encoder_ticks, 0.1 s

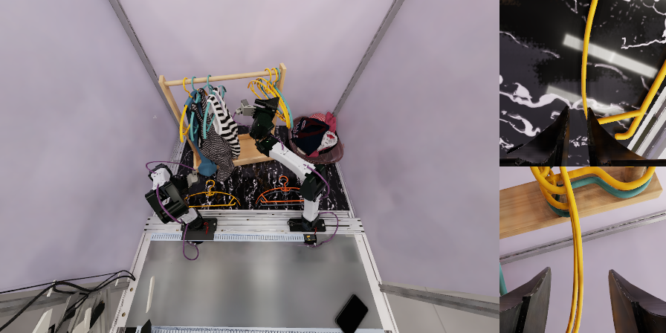R joints 44 109 106 25 59 -100, 452 -97 480, 94 -28 20, -24 -12 96, 44. L joints 36 81 50 -68 26 107, 181 392 63, 15 -43 -89, -93 -36 1, 16. Camera -180 12 952, 52 1 -86, 1 -100 -1
2545,3286,3252,2333,2720,912,44,2461,2967,2612,1275,2339,3271,16

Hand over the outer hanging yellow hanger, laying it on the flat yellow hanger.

2544,3286,3252,2333,2720,912,44,2461,2966,2609,1281,2339,3272,16
